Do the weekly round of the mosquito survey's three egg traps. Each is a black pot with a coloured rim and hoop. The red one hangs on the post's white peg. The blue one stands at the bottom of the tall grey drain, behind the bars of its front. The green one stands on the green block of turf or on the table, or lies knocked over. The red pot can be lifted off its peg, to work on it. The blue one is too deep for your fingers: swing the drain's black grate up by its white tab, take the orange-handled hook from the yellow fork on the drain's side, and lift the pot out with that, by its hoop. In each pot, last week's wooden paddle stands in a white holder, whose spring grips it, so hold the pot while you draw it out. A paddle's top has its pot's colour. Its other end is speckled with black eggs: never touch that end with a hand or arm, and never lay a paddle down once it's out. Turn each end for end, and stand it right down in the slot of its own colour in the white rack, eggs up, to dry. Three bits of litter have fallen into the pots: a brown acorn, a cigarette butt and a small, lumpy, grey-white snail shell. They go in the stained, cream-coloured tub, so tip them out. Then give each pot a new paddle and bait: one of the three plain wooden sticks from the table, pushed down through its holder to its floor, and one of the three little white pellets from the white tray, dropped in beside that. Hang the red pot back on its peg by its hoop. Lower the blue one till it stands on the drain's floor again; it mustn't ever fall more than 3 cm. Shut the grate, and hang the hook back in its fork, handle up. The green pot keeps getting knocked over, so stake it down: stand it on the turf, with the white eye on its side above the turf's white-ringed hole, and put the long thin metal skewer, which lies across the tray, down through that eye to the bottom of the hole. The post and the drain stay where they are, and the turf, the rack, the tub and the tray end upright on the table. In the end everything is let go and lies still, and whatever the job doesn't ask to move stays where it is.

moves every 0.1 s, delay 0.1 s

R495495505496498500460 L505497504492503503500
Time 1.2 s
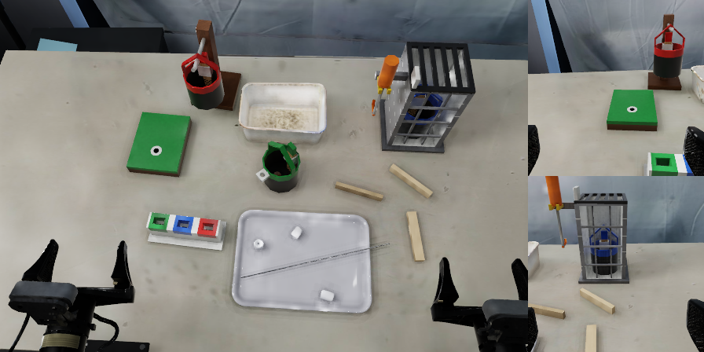C564 R582668294505519598600496496100 L430666303500516599600509498100

R491489510491495500460 L510495509485507507500
R482477525489492501460 L521492519477514511500
R475467537489489502460 L529490526472519514500
R470463552493489502471 L533494530472522514500
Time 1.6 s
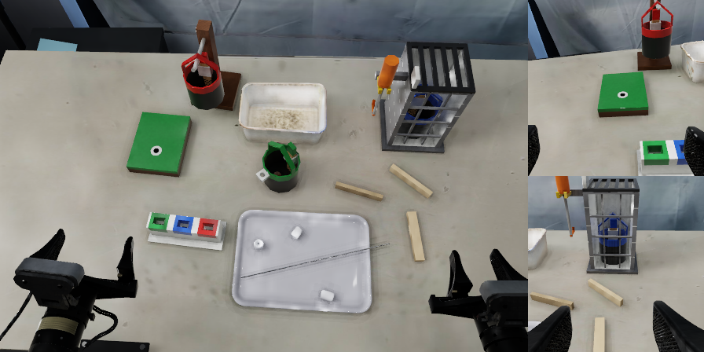C564 R579666299499531595600497502046 L435664307508534594598515487100

R479472539498493502487 L526497524480519510500
R478473544500494503500 L532500528480523507500
R476476554502496503500 L543503537480529506500
R473473568504497504500 L554506546478534505500
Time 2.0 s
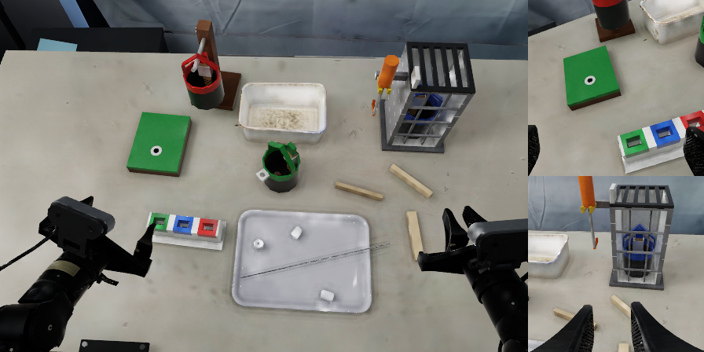C564 R570657316489538592599501512025 L447664317524562575586522454100

R477476576507501504500 L559512549482537503500
R480481579509505503500 L561517548484538500500
R489490576510510500500 L562523547488538497500
R498498573509515498500 L563526545491537494500
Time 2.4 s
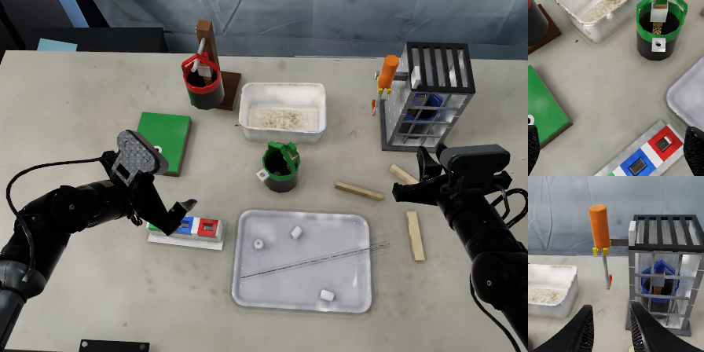C564 R564653341490533594599503510024 L466671333547576545559511420100

R506501560508516497500 L561529541495534491500
R508504549507514497500 L560532538497533489500
R507504536505509497500 L552531530499528488500
R504502529503505498500 L546528524500524488500
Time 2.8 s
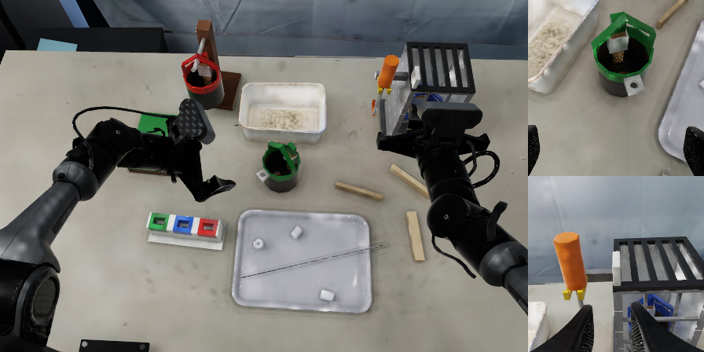C564 R567656358505527596600499495024 L485683347565573521529502404100

R501499518502502499500 L535521516501517490500
R500497510 L528515511501513491500
R502496505 L518506504501508494500
R502495504 L511500500500505496500
